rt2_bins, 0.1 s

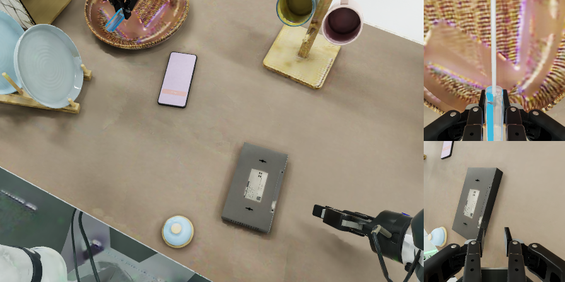R 384 -131 84, 13 70 -71, 39 -69 -61, 30. L 644 495 75, -3 0 -100, -2 -100 0, 22. Camera 155 -4 760, 36 18 -92, 45 -89 0

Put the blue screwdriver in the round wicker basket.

0 128 128 128 128 128 128 168 128 128 126 128 128 128 255
